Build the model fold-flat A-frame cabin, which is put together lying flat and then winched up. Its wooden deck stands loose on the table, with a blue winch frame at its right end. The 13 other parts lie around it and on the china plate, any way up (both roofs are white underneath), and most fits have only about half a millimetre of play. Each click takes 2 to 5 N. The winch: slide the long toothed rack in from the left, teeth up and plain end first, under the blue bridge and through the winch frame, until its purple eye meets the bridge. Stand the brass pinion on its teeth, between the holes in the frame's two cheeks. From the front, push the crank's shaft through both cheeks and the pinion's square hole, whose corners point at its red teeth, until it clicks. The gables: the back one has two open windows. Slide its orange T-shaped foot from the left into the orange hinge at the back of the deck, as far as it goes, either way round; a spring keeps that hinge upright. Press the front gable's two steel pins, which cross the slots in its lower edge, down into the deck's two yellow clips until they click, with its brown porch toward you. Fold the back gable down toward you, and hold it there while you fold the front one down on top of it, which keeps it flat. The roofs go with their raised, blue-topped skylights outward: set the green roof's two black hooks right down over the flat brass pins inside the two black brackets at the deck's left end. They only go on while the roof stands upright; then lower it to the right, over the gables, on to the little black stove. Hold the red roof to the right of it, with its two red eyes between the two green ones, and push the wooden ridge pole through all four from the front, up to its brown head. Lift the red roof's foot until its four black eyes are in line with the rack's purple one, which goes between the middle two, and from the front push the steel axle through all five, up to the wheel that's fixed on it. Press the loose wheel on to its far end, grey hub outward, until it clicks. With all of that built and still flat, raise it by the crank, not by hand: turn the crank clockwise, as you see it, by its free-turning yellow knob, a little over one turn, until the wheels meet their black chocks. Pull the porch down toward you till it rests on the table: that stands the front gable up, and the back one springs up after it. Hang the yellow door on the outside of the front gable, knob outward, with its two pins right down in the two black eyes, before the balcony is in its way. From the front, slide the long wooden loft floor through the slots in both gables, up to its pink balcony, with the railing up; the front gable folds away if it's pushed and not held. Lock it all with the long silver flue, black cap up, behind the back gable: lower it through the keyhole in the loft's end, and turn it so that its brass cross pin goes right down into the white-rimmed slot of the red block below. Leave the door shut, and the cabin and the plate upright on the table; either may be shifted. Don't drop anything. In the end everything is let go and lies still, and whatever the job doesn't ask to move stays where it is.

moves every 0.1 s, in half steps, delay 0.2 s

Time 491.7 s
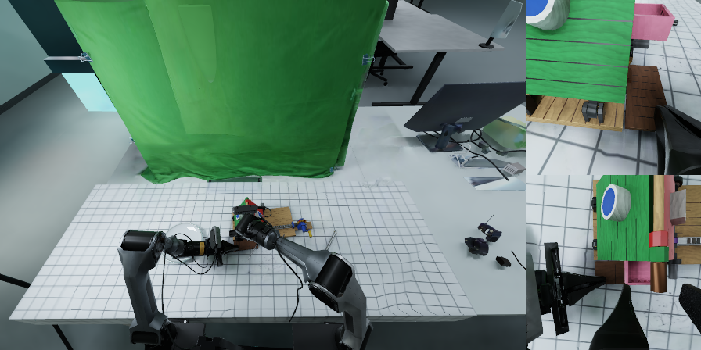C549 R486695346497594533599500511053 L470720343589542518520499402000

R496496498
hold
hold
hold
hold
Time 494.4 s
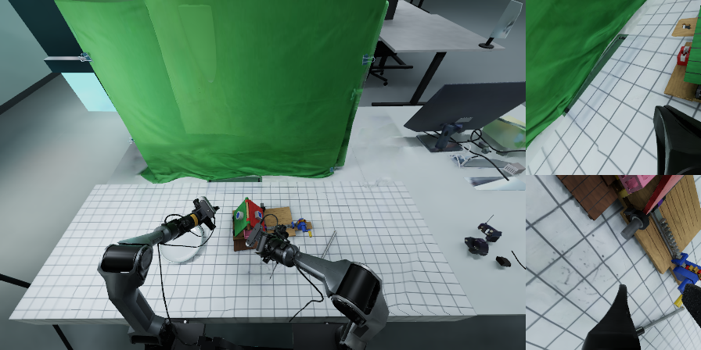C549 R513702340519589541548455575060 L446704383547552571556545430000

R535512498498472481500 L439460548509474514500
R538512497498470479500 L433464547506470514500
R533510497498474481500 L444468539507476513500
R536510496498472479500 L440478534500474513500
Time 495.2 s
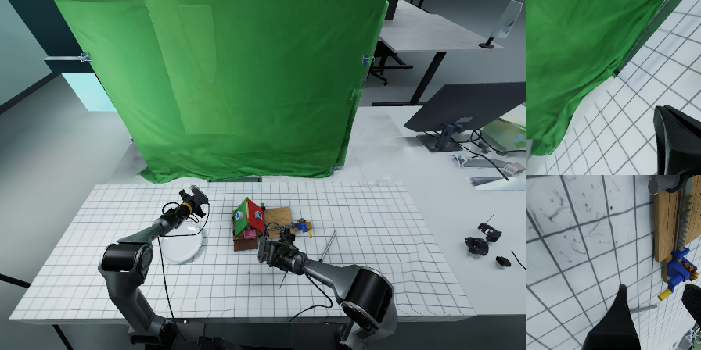C549 R524705337526585545510451587060 L424702395511560579564556448000

R547516488492460471500 L473536491462486503500
R545516487492460471500 L500538482462498496500
R546516485491460470500 L516536477462502487500
R546516485491460470500 L534528477466512483500
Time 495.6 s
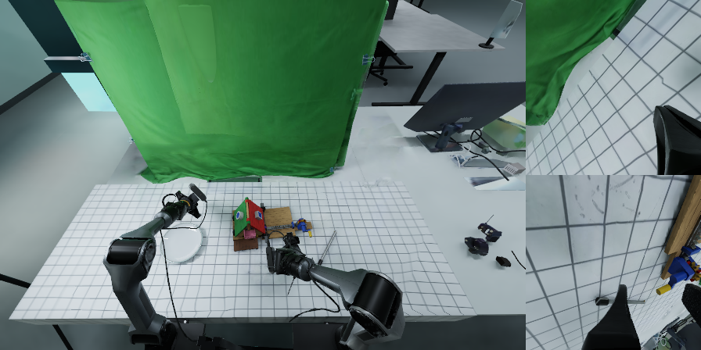C549 R531706335529583547483456588060 L417711393498577563566548443000

R547516484491460470500 L547522479468516479500
R545516483489460469500 L560512484474522476500
R545516483488460471500 L566506485477524470500
R543516482488460471500 L572494487483526468500
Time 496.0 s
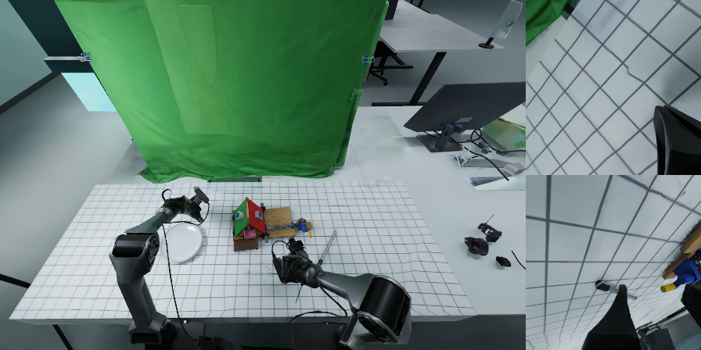C549 R538708332531581549457466584060 L423718387509590542566526429000

R544518480488460471500 L575486489488528467500
R544518480488460471500 L577474495493528465500
R542518479486460470500 L576468496497528462500
R542518479486460470500 L575458498501528462500
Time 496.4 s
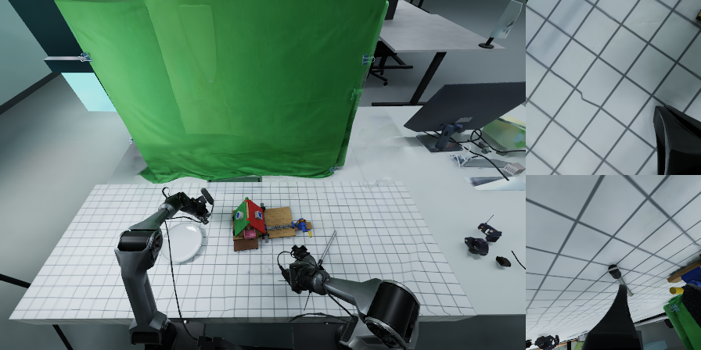C549 R545710329533579551435480573060 L435720383531591526557504418000

R543518477486460470500 L574454500504528462500
R531514484490474479500 L567448505509526464500
R516510490494486490500 L556448509510522467500
R508506497497494496500 L545452510512518472500
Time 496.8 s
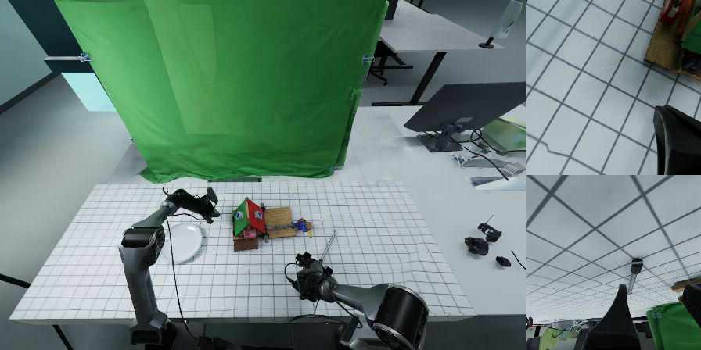C549 R551712325534578553419496559060 L447716381553583516542491410000

R506506497 L527464509509510482500
R506506497 L520468510510506485500
R506506497 L515468510509504487500
R505506498 L514468512511506488500
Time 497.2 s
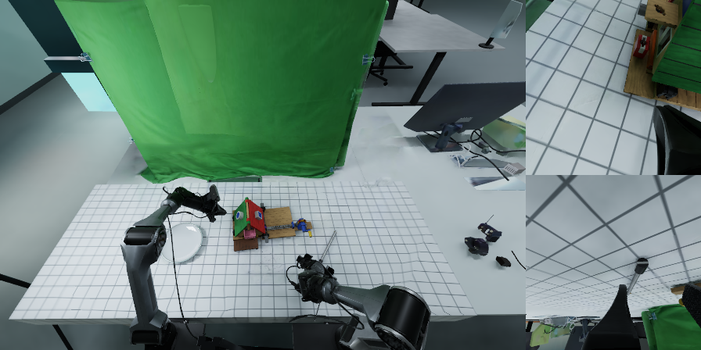C549 R551713325534578553417499556060 L454712380566574512531488406000

R505504498 L514468512510504489500
L514470512510504489500
L512470511510504489500
L512472511510504489500
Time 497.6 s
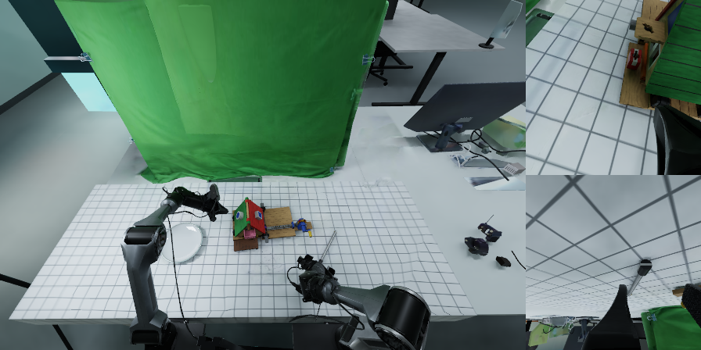C549 R552713325534578553416500555060 L457709381571569511527488404000

L511474510509502491500
L505478512507500495500
L503482513506498497500
L501484512
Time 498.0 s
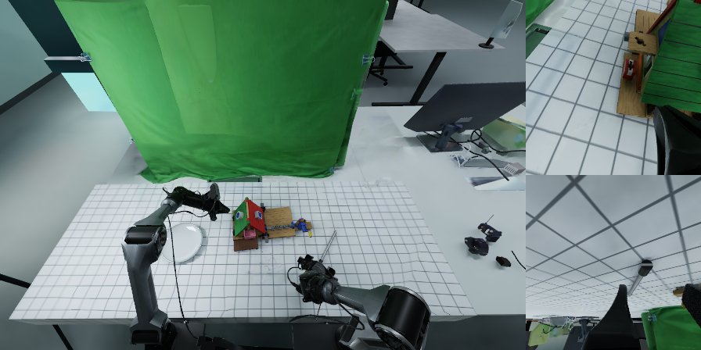C549 R552713325534578553416500555060 L459707380575566510523489403000

L499484511
L499484511
L499486511
L500486509
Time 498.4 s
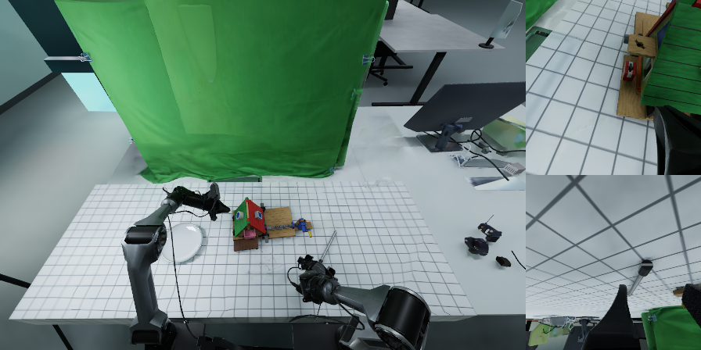C549 R552713325534578553416500555060 L459706381575565511523489403000

L499490506
L499492506
L497494505
L498494504
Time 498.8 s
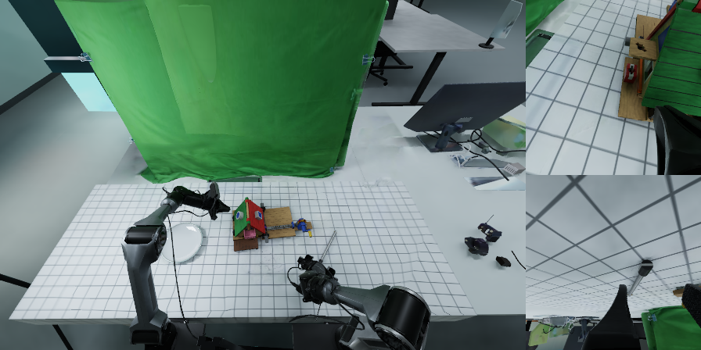C549 R552713325534578553416500555060 L459706381576564511524489403000

L499496502
hold
hold
hold
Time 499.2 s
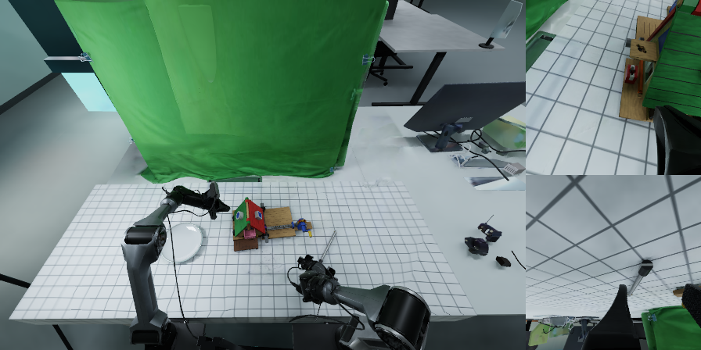C549 R552713325534578553416500555060 L459705382576564512524490403000

hold
hold
hold
R504514509500502500471
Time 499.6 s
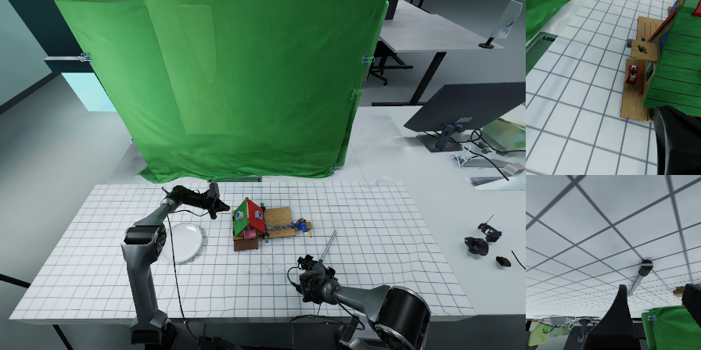C549 R552713325534578553416500555060 L459705382576564513524491403000

R509524518500502500471
R512530520500500500484
R510526516
R508522511
